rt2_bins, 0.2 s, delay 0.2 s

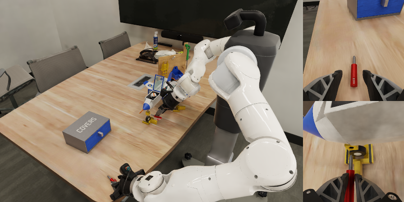R 338 63 66, 55 27 -79, 2 -95 -31, 11. L 287 488 48, 80 -19 -58, -23 -97 0, 30. Camera -65 823 744, 42 -71 -56, -86 -51 0

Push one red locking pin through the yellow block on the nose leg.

0 129 128 128 128 128 128 255 128 128 128 128 128 128 159
